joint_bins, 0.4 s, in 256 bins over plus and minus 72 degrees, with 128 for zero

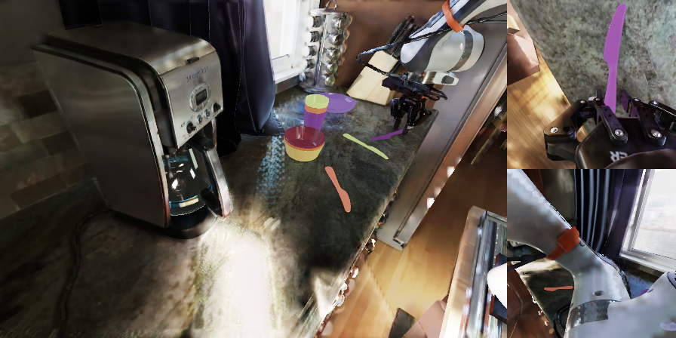R joints -36 15 -10 -128 5 143 64, 381 -387 17, -1 1 -100, 91 -41 -1, 35. Camera 258 541 428, 52 -60 -61, -75 -67 1

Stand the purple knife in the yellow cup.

128 129 128 128 128 129 129 81
